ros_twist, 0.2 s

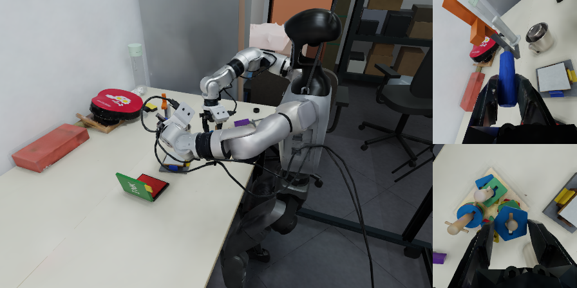R 286 5 94, -11 11 -99, 67 74 1, 42. L 383 175 196, 60 -72 -36, -67 -21 -71, 20. Camera -16 792 627, 28 -77 -57, -94 -35 0

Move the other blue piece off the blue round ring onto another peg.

right_twist: {linear: {x: -0.001, y: 0.006, z: -0.019}, angular: {x: 0.03, y: 0.03, z: -0.01}}
right_gripper: {position: 0.027}
left_twist: {linear: {x: 0.000, y: 0.000, z: 0.000}, angular: {x: 0.00, y: 0.00, z: 0.00}}
left_gripper: {position: 0.008}
